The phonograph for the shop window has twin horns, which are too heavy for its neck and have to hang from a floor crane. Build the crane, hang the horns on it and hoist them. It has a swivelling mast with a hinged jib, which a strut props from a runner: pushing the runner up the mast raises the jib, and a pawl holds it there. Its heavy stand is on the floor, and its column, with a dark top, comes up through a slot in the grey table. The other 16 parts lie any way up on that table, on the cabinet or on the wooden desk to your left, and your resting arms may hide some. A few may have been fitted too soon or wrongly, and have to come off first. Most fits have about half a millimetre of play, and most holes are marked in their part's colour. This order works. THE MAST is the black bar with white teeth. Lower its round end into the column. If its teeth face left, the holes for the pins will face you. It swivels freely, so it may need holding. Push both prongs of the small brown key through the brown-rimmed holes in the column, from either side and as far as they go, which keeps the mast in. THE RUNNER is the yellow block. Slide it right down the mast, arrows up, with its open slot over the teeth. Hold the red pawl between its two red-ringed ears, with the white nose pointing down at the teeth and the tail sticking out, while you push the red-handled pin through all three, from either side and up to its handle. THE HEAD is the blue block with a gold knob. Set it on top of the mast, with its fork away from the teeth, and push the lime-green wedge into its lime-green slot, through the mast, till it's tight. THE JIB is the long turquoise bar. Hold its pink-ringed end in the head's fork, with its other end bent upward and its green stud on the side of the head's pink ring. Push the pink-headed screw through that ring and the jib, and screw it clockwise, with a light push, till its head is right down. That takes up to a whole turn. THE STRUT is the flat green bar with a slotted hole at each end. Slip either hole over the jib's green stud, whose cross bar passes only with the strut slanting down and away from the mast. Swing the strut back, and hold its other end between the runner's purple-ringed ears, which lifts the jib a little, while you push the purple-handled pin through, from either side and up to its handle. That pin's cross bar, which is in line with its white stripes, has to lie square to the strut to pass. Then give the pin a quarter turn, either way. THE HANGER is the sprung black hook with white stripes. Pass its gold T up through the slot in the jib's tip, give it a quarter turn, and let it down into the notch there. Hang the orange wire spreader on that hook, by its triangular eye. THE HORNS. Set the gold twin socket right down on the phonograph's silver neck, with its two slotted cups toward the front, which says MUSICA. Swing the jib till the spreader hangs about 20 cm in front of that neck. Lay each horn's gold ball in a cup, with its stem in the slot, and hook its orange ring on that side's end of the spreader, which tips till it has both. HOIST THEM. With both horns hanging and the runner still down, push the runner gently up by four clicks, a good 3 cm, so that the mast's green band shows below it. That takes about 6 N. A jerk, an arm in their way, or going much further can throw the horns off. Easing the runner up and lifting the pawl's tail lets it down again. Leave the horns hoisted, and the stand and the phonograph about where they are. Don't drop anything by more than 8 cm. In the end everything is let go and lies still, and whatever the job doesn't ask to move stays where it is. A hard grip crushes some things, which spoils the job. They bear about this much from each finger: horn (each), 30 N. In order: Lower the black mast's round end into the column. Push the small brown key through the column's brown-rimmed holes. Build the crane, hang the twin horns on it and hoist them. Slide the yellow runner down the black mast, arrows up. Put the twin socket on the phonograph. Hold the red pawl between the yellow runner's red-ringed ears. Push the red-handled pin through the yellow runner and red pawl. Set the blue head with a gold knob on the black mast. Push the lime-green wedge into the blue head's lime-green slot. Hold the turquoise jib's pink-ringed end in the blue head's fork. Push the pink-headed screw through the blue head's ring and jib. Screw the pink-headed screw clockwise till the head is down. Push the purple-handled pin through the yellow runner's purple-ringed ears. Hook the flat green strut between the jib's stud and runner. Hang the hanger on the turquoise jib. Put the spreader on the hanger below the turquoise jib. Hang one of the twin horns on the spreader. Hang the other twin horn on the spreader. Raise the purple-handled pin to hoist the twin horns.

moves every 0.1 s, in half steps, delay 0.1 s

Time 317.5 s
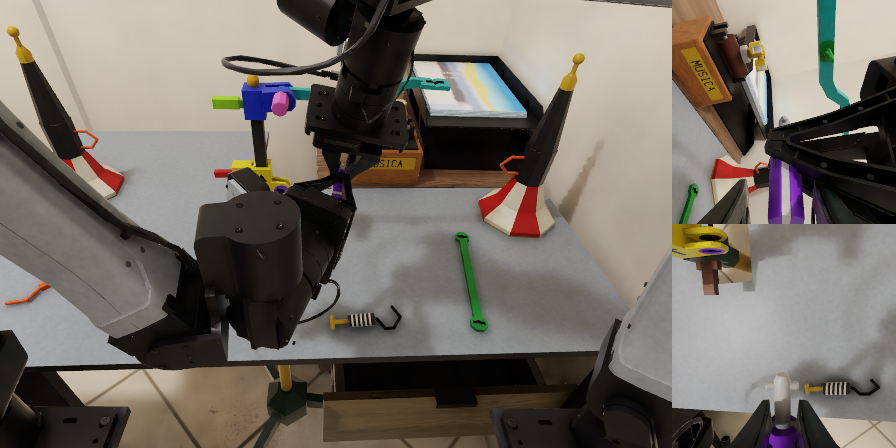C541 R499568354482595524598519500014 L500567349534500594518402493032

L502498501501500498468
L500500500501500498468
L500504500500500500487
L498504499500500500487
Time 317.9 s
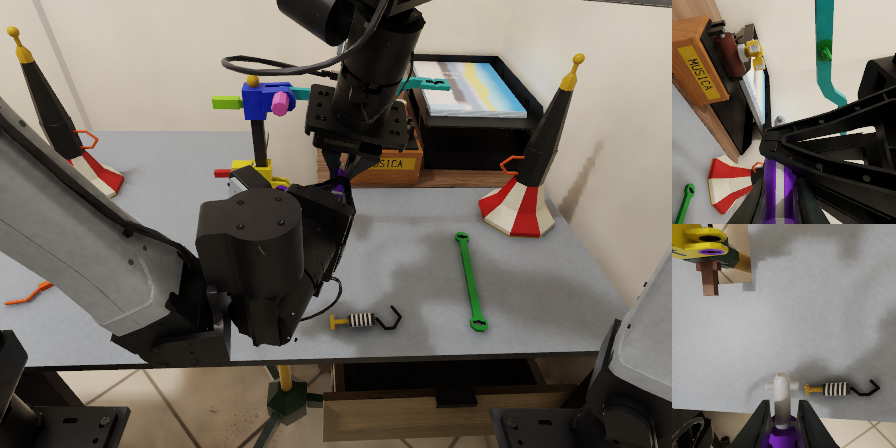C541 R499568355482595524598518500014 L500567349534500594517402493014

L498504499500500500487
hold
hold
hold
hold
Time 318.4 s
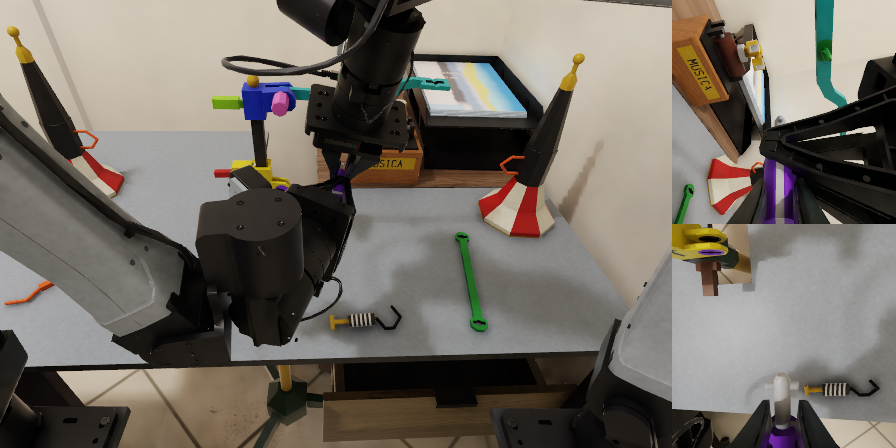C541 R499568355482595524598518500015 L500567349534499594517402493014

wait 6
R500502500
R500500500500500500518
R500500500500500500518
R499500502500500500514
R501500502 L502494501
L502492501
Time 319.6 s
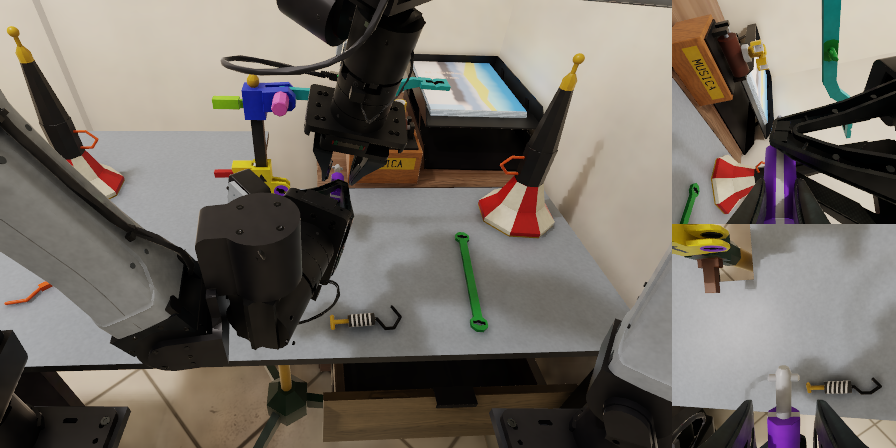C541 R498568354481595524598520500030 L500568349534500594518402494014

R503500503 L502492501
R499488504504500501500 L502492501
R494476507505500504500 L502492501
R496464501505500504500 L502492501
R500462494 L502492501
R518454482499502496500 L502492501
R528440477498502493500 L502492501
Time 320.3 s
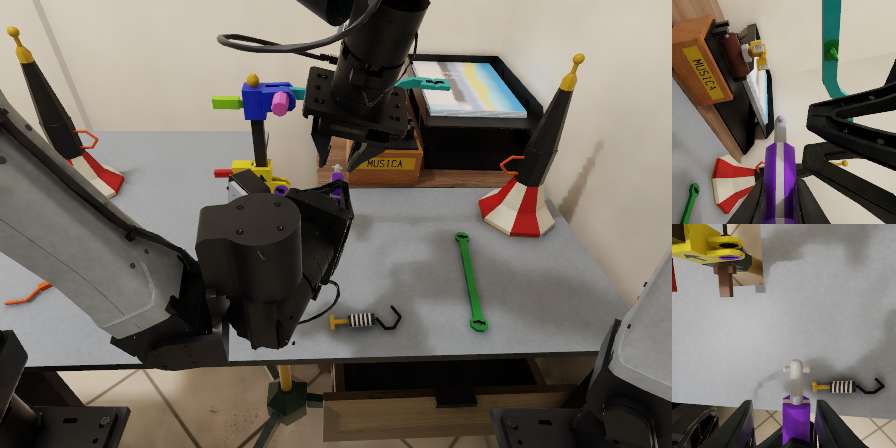C541 R499562354480595524598520500030 L500568349534500594518402494014

R519454485 L502492501
R506474493 L502492501
R506496495 L502494501
R506498495 L500496500
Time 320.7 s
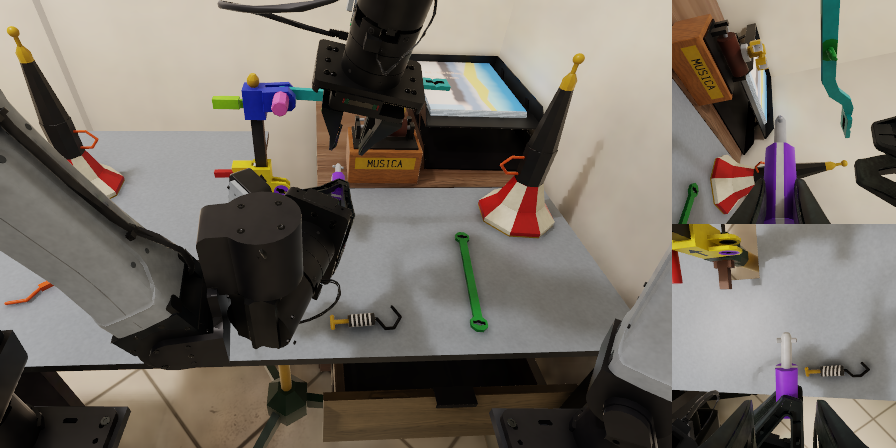C541 R501557352481595523598520500030 L500568349534500594518402494014

R506498495
R506498495
R503496497
R502496499
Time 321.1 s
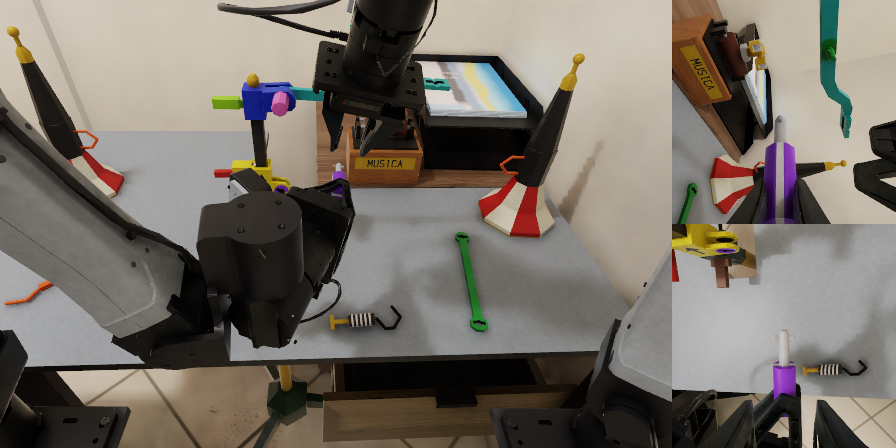C541 R501557352482596523598518499030 L500568349534500594518402494014

R502496501
hold
hold
hold
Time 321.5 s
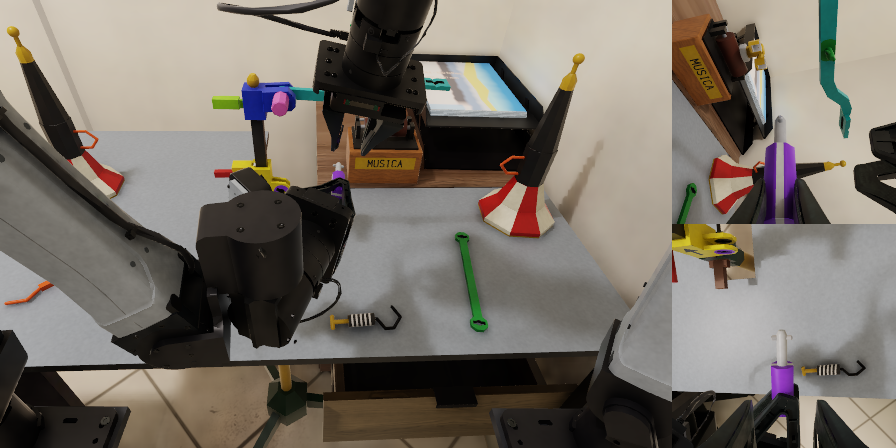C541 R501557352483596524598518499030 L500567349534500594518402493014

hold
R513496506498502501500
R525496514
R548490523494506500500
R569486529488508498500
R576484531488506498517
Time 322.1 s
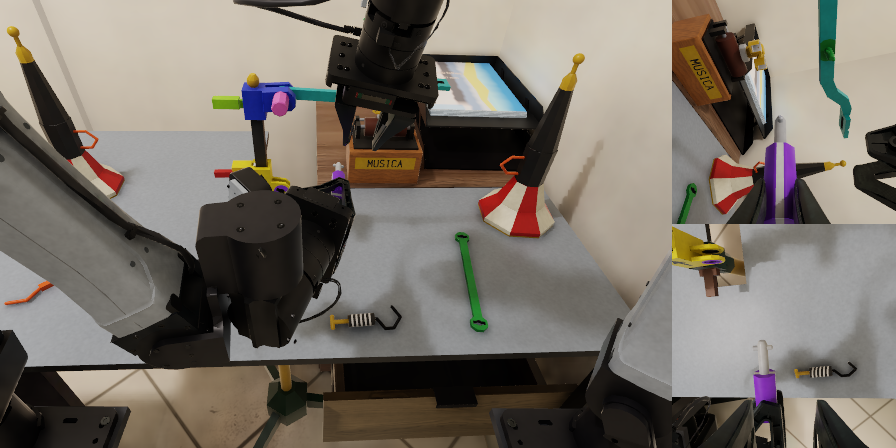C541 R509556355486597522598516493030 L500567349534500594518402493014

R572484532491504502517
R568486531493502502509
R569484529495502503500
R570484531497504503500
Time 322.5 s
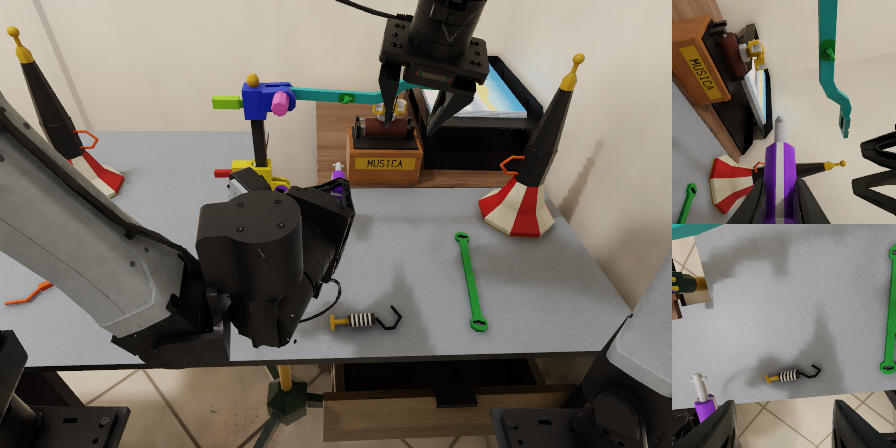C541 R522553361489597519598514484047 L500567349534500594518402493014

R571486529497504503500
R569486533501502504500
R568488537505502506500
R566488538507502506500
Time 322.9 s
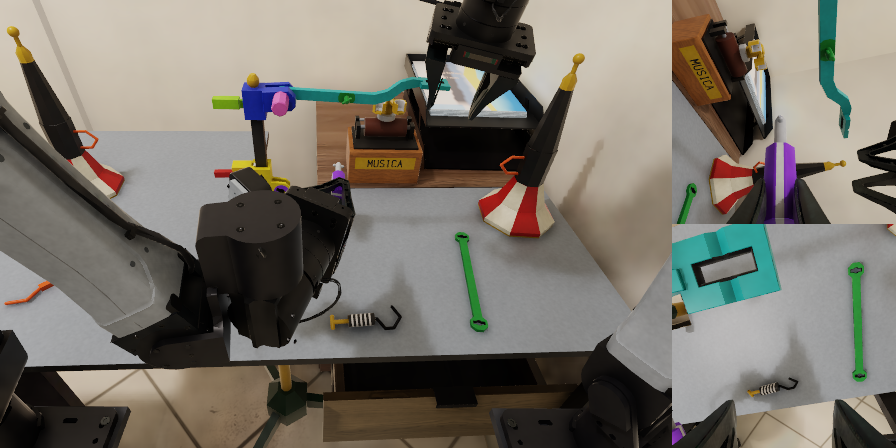C541 R535551367491597520596514477047 L500567349534500594518402493014

R568496539505500506500
R567502543505500504500
R565508547505498504500
R557530540496494501500
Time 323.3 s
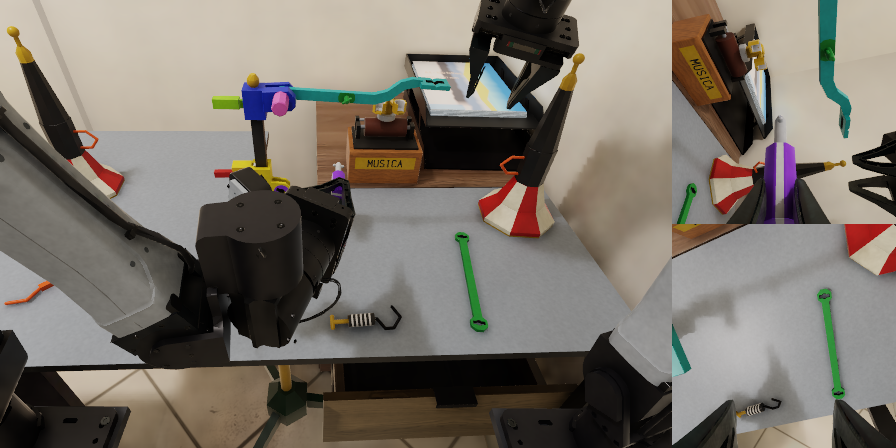C541 R549550374492597524594515471047 L500567349534500594518402493014

R552554534488490498500
R549576533480488496500
R532572524480488496500
R514586508471482498500
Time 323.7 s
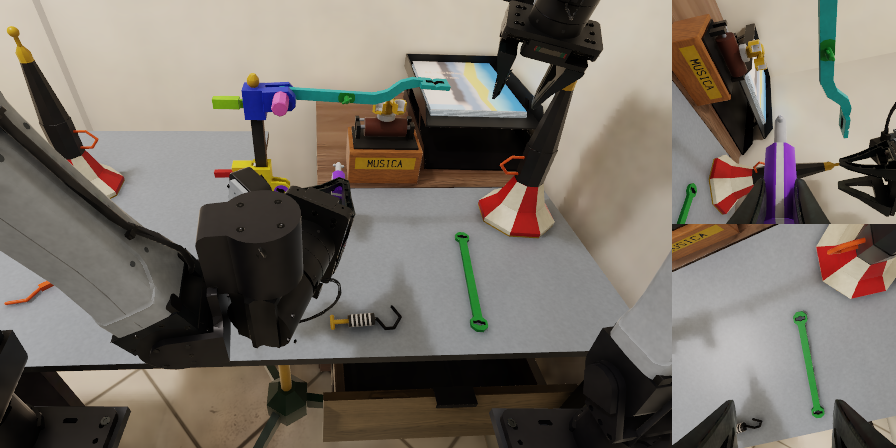C541 R557556378494598519595511472047 L500567349534500594518402493014

R502598499465478498500
R501594496465480500500
R497602489463480499500
R493602481462480501500
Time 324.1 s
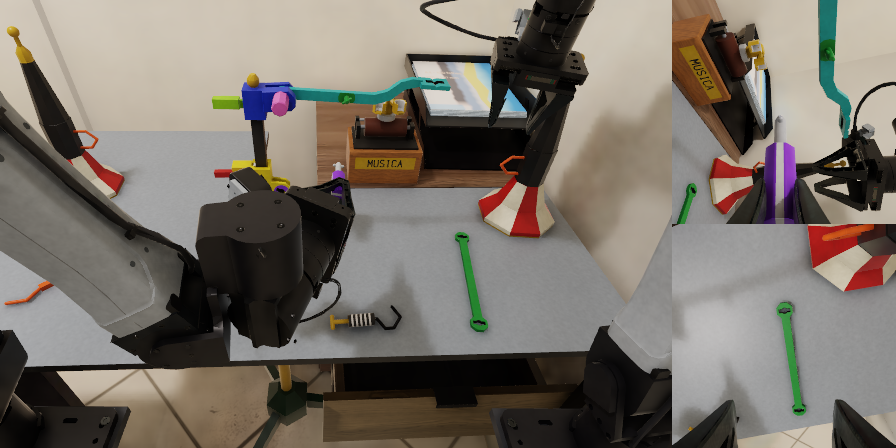C541 R557566378496600507597505478047 L500567349534500594518402493014

R492594479465482500500
R485596473468484501500
R482598463470486502500
R480590463474486503500
